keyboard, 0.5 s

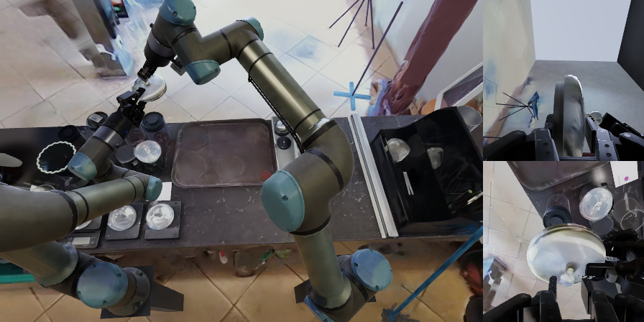R -297 621 672, -52 83 22, -38 0 -92, 30. L -324 683 643, 38 0 92, 0 -100 0, 38. Camera 1059, 0 87 50, 100 0 0

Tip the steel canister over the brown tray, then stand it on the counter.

R> d17 r31 s8 z40 L> x37
